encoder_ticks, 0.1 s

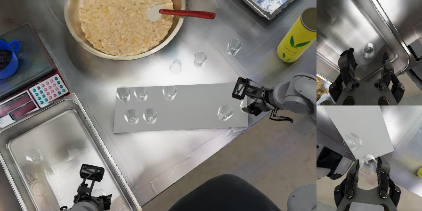R joints -29 10 17 -114 -12 -17 42, 346 -404 100, 35 25 -90, 59 -81 0, 51. L joints 132 48 -109 -130 -19 21 -15, 339 200 93, 32 -19 -93, -65 -76 -6, 75. Camera 194 53 1194, 27 -16 -95, -51 -86 0
1714,2164,2240,746,1917,1855,2530,51,3553,2591,808,573,1833,2284,1882,75

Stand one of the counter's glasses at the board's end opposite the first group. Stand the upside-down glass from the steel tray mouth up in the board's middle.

1708,2159,2233,738,1904,1854,2524,9,3558,2593,806,577,1834,2285,1884,76
